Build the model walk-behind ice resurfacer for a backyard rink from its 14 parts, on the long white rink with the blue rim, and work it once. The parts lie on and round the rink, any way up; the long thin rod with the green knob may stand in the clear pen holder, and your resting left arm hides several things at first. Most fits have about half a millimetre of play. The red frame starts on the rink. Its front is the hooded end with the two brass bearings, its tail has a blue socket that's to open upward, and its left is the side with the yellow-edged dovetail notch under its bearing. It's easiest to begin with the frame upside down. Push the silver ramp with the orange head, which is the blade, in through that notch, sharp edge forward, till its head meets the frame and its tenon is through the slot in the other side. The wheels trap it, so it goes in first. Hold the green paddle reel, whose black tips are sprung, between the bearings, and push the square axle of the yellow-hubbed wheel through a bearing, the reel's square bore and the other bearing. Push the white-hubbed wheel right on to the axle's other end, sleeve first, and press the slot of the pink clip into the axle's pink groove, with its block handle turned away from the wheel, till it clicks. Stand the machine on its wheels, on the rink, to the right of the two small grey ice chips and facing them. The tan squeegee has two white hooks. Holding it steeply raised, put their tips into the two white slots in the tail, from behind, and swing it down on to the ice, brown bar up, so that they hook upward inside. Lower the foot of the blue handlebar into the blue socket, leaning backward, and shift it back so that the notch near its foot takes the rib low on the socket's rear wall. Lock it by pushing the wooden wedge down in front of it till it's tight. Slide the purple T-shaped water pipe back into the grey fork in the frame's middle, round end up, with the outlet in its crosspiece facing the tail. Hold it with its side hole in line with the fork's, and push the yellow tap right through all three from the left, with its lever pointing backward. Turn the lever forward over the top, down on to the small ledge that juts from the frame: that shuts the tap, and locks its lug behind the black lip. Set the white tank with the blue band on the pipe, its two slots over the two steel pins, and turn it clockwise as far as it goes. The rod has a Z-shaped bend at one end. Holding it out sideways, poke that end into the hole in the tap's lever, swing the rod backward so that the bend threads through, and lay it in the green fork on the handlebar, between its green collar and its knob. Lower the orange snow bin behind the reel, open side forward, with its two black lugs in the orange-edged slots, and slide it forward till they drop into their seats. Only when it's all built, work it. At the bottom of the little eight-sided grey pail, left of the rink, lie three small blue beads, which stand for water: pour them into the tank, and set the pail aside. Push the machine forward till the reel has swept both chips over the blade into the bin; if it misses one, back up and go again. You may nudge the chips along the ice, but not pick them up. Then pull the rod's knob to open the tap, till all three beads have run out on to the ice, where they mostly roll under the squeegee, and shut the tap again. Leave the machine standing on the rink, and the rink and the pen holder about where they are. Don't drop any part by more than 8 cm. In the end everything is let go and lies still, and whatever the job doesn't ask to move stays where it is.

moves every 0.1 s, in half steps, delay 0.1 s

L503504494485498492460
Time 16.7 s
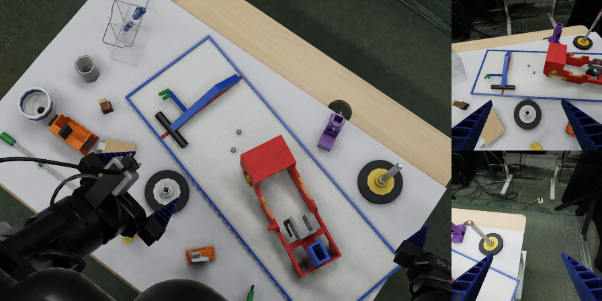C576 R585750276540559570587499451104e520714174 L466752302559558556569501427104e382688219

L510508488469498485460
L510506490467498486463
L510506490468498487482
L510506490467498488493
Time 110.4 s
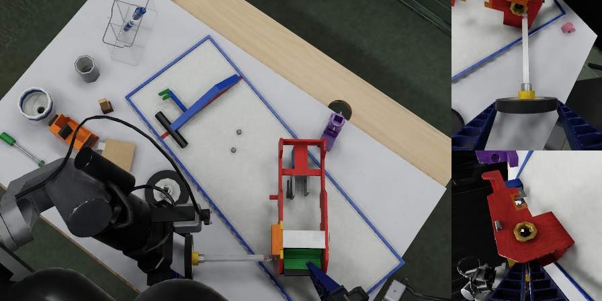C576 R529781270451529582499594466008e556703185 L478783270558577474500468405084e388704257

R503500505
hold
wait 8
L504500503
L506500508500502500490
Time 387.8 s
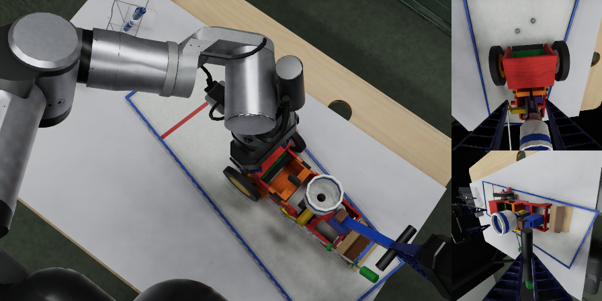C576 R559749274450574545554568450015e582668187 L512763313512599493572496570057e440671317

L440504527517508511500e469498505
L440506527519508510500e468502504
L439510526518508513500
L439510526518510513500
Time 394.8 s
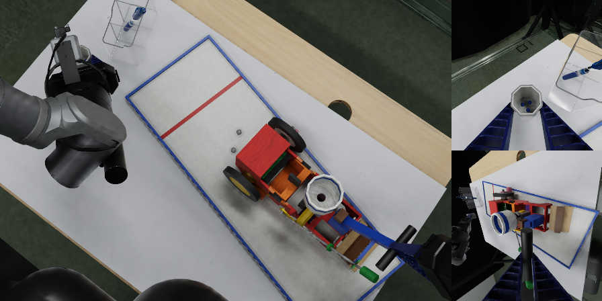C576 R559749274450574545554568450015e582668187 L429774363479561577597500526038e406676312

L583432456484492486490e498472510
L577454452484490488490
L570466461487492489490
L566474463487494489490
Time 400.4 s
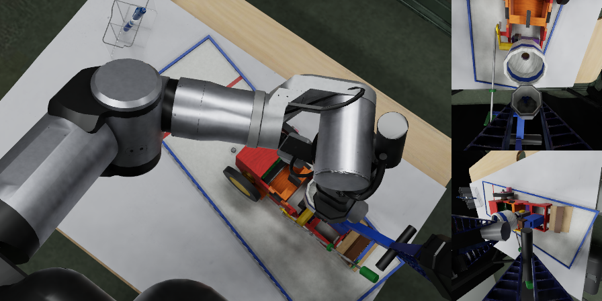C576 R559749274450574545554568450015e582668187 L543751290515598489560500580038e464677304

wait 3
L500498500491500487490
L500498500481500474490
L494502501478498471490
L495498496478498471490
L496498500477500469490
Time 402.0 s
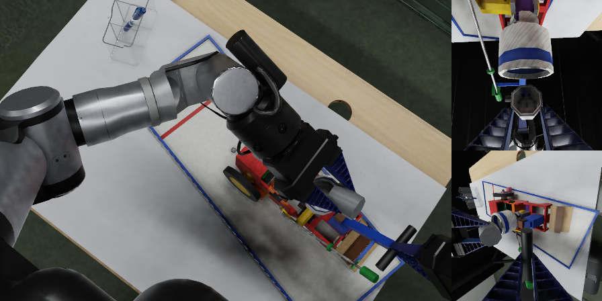C576 R559749274450574545554568450015e582668187 L542748290567555450561499580038e435697301

L491502509476496472490
L494504506485498485490
L496508505494498501490
hold
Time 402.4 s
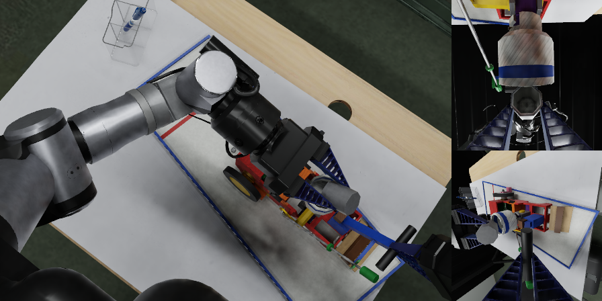C576 R559749274450574545554568450015e582668187 L541748291574538445559500581038e437701296

hold
hold
hold
hold
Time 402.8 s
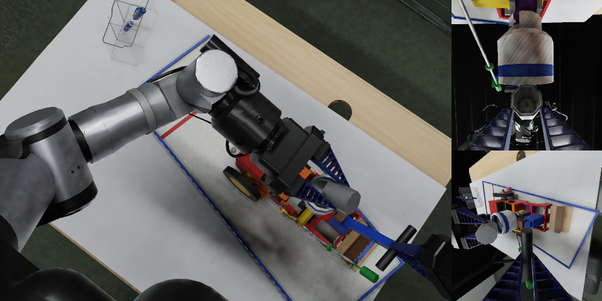C576 R559749274450574545554568450015e582668187 L541748292574538445559501580038e437700297

L504496498511500512490
L505492497520500525490
L503482494525504525490
L497484495525504525490
L473492512527506522490
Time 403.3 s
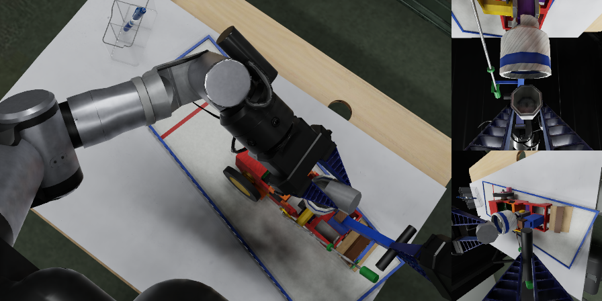C576 R559749274450574545554568450015e582668187 L541747292566558452558501581038e433696302

L450496529530510518490
L459502524520508512490
L461500521516508509490
L447506528521508514490
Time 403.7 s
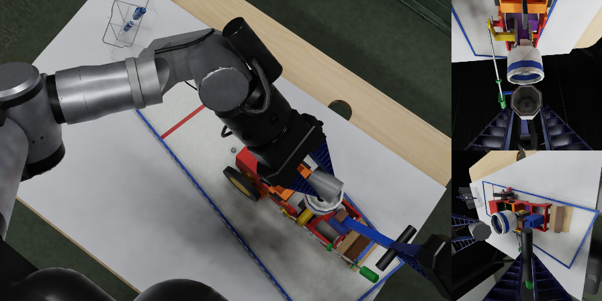C576 R559749274450574545554568450015e582668187 L531748297554574461563495577038e428689309

L450504533520506512490
L452506528520508512490
L443510533524508515490
L450506529520508512490e478488505
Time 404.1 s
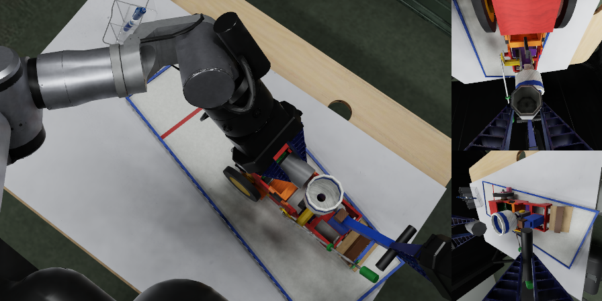C576 R559749274450574545554568450015e582668187 L521749304546584470567490574038e424685312

L450508529518508513490e480492504
L445510534521508514490
L449510532520506512490
L450510529520508512490
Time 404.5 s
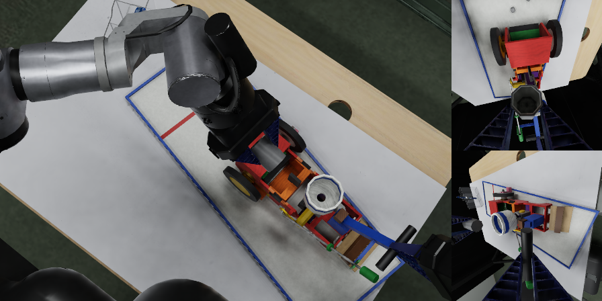C576 R559749274450574545554568450015e582668187 L510751312535592481571486569038e419681313

L443514533521508514490
L448512530520508512490
L447514528520508512490
L442516531521508514490
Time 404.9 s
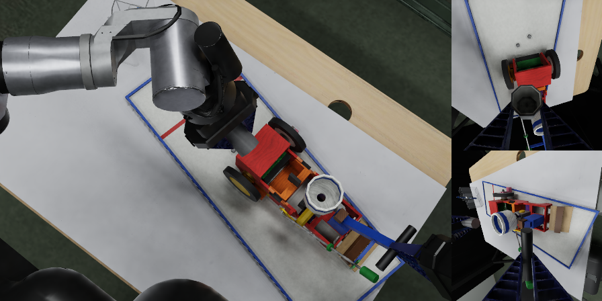C576 R559749274450574545554568450015e582668187 L499754319526596494576483562038e415678314

L447516528519506515490
L449516527519506515490
L444518530521508514490
L445516529518508513490e477504492
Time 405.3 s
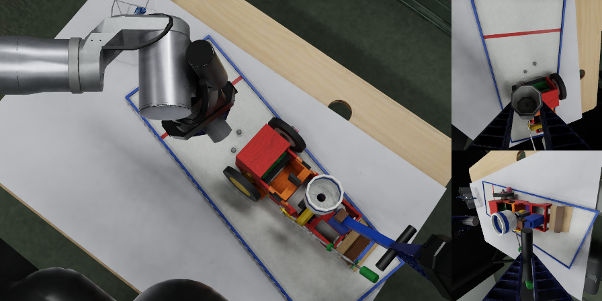C576 R559749274450574545554568450015e582668187 L488757326516598509581482556038e411675314

L446518526518508513490e479508491
L446520531521506514490
L447520528519506515490
L447520528518508513490
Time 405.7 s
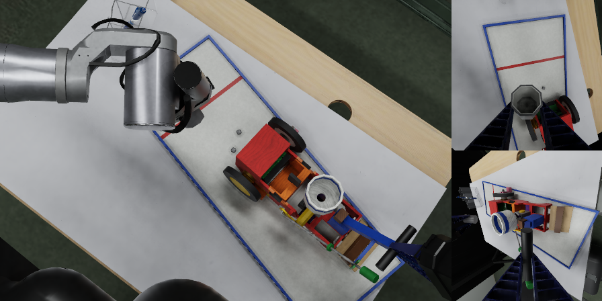C576 R559749274450574545554568450015e582668187 L476761334507597523585482549038e407676313

L442522531521508514490
L446522526518506513490
L448522525516506514490
L444524532519508515490
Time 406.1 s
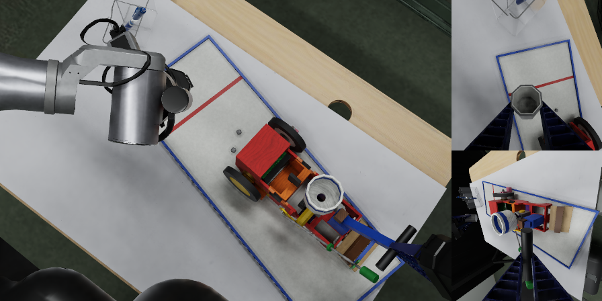C576 R559749274450574545554568450015e582668187 L466765341499593537589484542038e403676312

L443526528519506515490e482516483
L443526528519506515490e481520481
L443528528519506515490
L444528527518506513490
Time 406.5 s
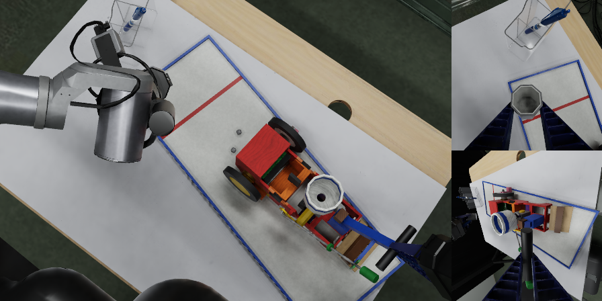C576 R559749274450574545554568450015e582668187 L454769348492585551593487536038e400678309

L446530526518506513490
L444530530519506515490
L444530527516506514490
L444530527518506513490
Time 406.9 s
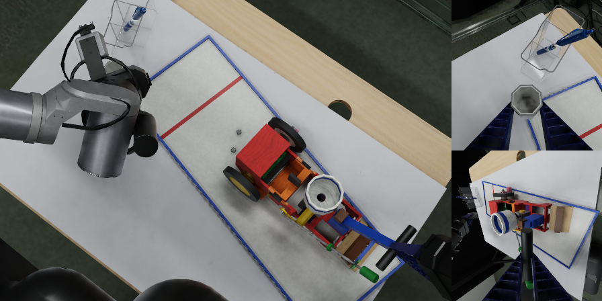C576 R559749274450574545554568450015e582668187 L443774356487576564595491530038e398681306

L444532530519506515490
L445532525516506514490
L466520516511504508490e494522480
L477524508506502506490e500524479
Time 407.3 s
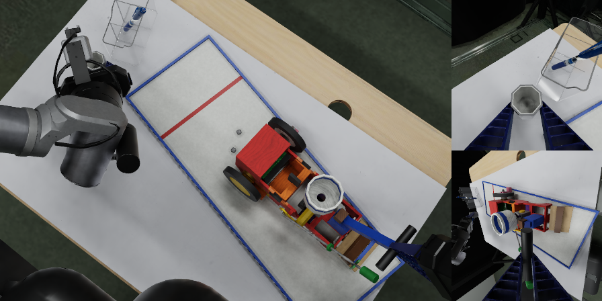C576 R559749274450574545554568450015e582668187 L433780362484565574597496524038e398685303

L483528507505502504490
L481528508505500504490
L483524507505500504490
L488518504
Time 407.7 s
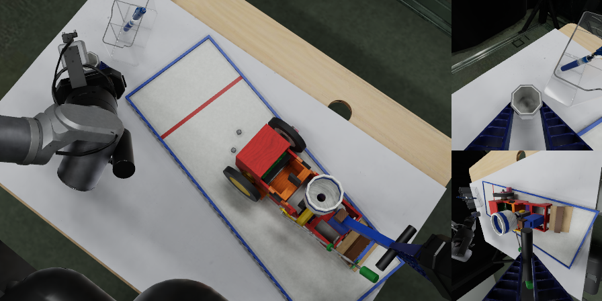C576 R559749274450574545554568450015e582668187 L430785364483562577597498524038e399690300

L489516501502502504490
L492514502
L491514500503500501490
L492510502504500503490
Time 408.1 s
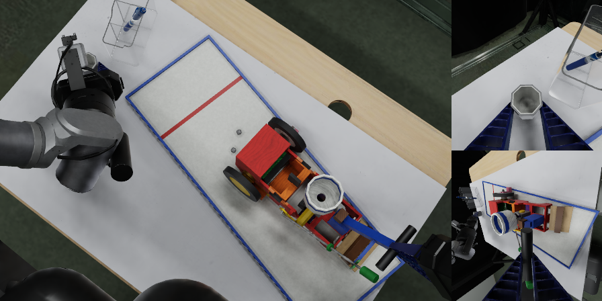C576 R559749274450574545554568450015e582668187 L428787365482560578597499523038e400692299

L493512499
L496510500
L498506501
hold
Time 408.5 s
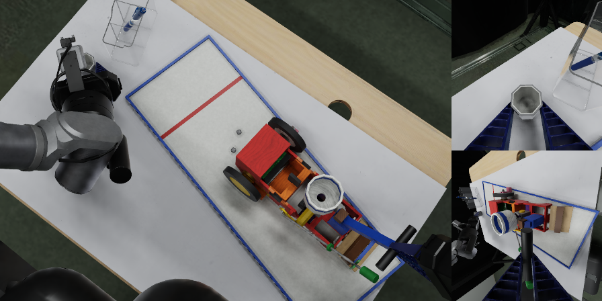C576 R559749274450574545554568450015e582668187 L427789365481559579597500523038e401693298

hold
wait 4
L500502500
L500506500
L500508500
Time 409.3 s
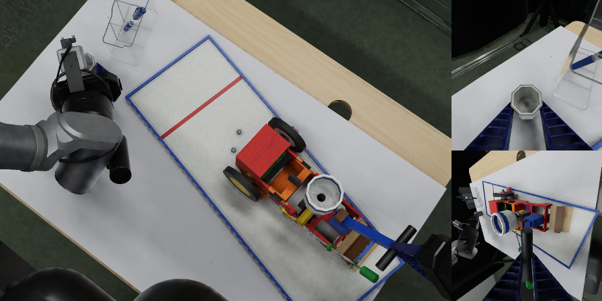C576 R559749274450574545554568450015e582668187 L427790365482559579597500523038e401694298

L500508500
hold
hold
L501502497
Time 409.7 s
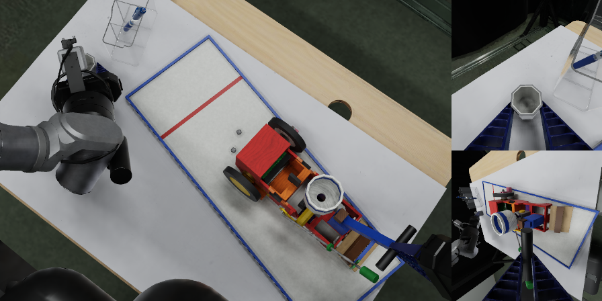C576 R559749274450574545554568450015e582668187 L427791366481558579597500523038e402694298

L501502497
L501502497
L501502497
L501502497
L501502497
L501502497500502500516
L501502497500502500516
L498502496500500500514
hold
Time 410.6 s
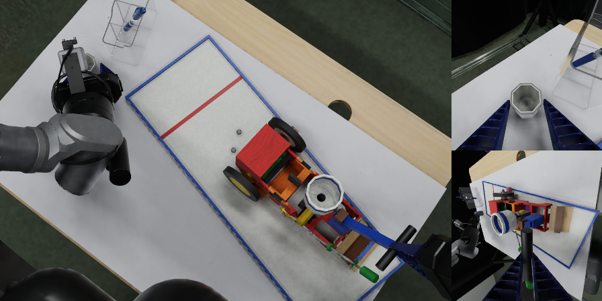C576 R559749274450574545554568450015e582668187 L427791365482558579598500522053e402694297

hold
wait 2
L506478481501498497500
L512458459503494494500
L518456452502494492500
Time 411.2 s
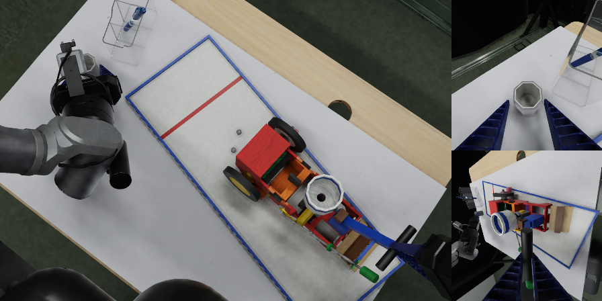C576 R559749274450574545554568450015e582668187 L427788362481558580597499524053e400694297

L518462470507488483540
L516462492511478474540
L514468501513476473528
L515474503513476473509
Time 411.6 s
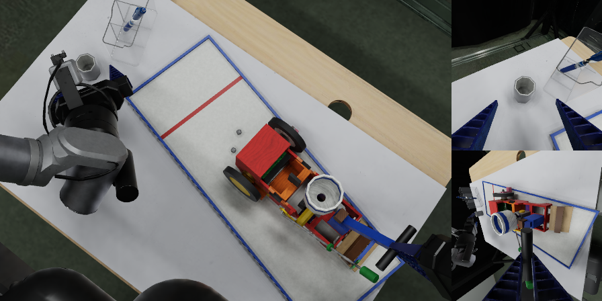C576 R559749274450574545554568450015e582668187 L430780358479555581592484535091e397693296

L513480500511476474500
L513482502511476474500
L513486502510476472500e502520478
L512486501510476472500e504520478
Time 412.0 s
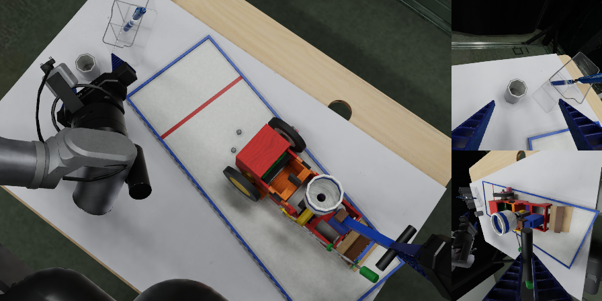C576 R559749274450574545554568450015e582668187 L433775358476553581579463548096e398695294

L509488500510474472500
L513490502511476474500
L513490502511476474500
L508492502511474474500
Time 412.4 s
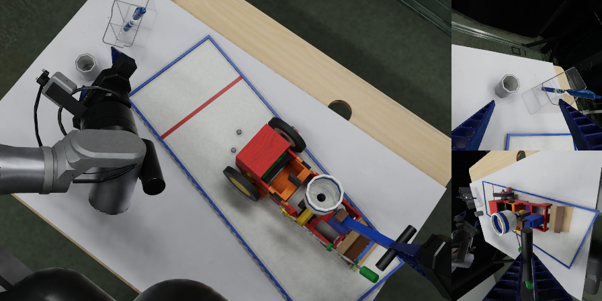C576 R559749274450574545554568450015e582668188 L436773358472552581560444557096e400699290

R487498509 L509492504508474473500
R476498519 L509492504508474473500
R471498527 L508492502508474473500
R471498527 L510492502508474473500
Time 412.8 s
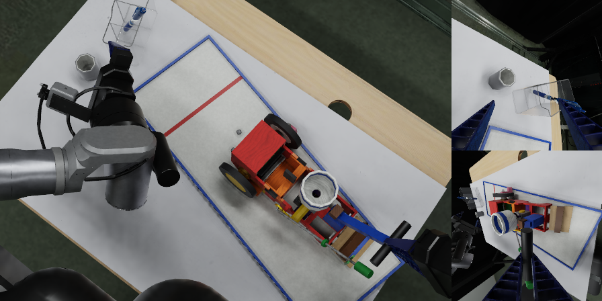C576 R556749276450574545554567450015e582668189 L438771359467553578535430562096e403702288

R471498527 L508492502509474475500
R469500528 L509492504507474476500
R469500528 L510490506506474474500
R471498527 L512490505507472471500e521518480
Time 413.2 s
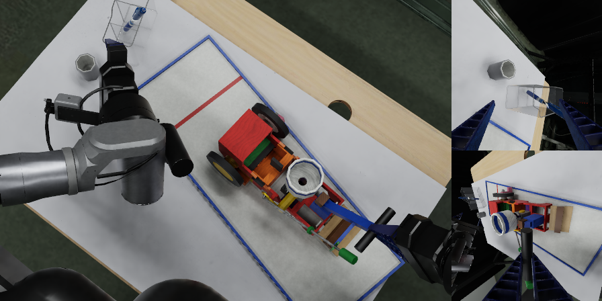C576 R550749281450574545554567450015e581669193 L440770359463555575508422562096e406705286

R471498527 L513492502506472472500e524520476
R471498527 L509494500506472474500
R471498527 L506492503506472474500
R471498527 L511492503504474473500
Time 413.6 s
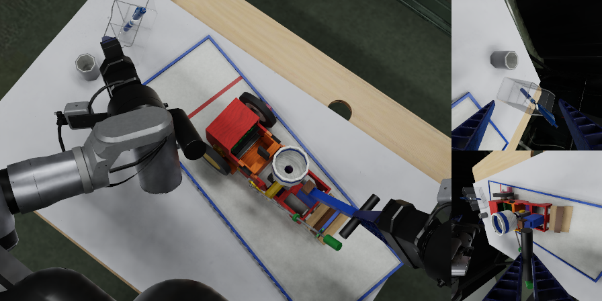C576 R544749287450574545554567450015e580670197 L442768360460559570480420556096e411708283

R469500528 L512492505504472473500
R471500527e489516522 L515492503504472473500
R471498527e489516522 L514492504505472475500
R473498526 L511492503505472475500e533512485
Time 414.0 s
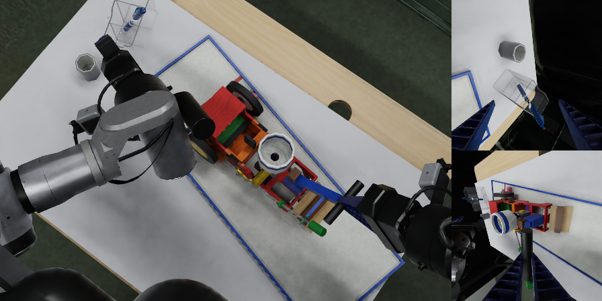C576 R538749292450574545554567450015e579672202 L445766360459565563453425547096e416710282

R473498526 L513492502502472474500e534512484
R472500528 L513492502502470474500
R472500528 L514490504502470474500
R473498526 L513492502500470475500
